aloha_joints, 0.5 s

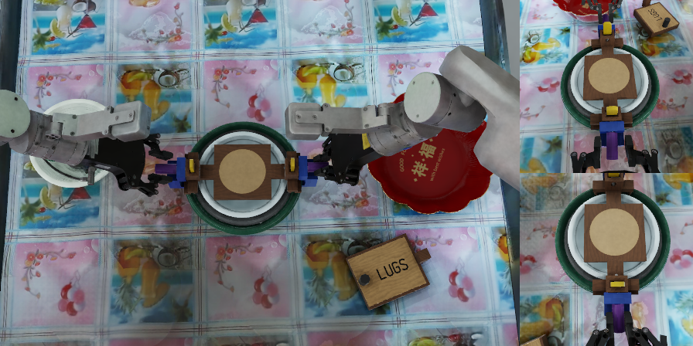R joints 82 41 -97 -84 40 26 52, 449 -81 102, -1 50 -86, 100 2 0, 13. L joints -59 52 67 -77 -31 10 -71, 452 157 106, -2 -72 -70, -100 2 0, 30. Camera 130 21 1089, 30 -1 -95, -3 -100 0
[-1.033, 0.906, 1.164, -1.339, -0.540, 0.175, -1.242, 0.42, 1.424, 0.716, -1.693, -1.463, 0.703, 0.462, 0.916, 0.19]

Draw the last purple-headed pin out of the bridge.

[-1.039, 0.906, 1.177, -1.334, -0.542, 0.170, -1.237, 0.00, 1.424, 0.715, -1.693, -1.463, 0.703, 0.462, 0.915, 0.00]
